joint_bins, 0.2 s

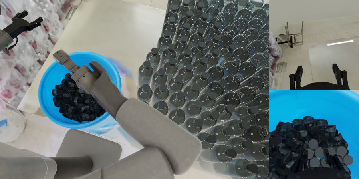R joints 95 48 -107 -115 89 47 -2, 387 -37 101, 21 46 -86, 91 -42 0, 37. L joints -12 11 -2 -117 -13 52 -4, 574 222 231, 97 -15 -21, -15 -99 0, 72. Camera 169 -362 799, 34 12 -93, 29 -96 -1

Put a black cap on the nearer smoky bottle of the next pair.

126 125 127 129 128 127 126 127 128 128 128 128 128 128 128 255
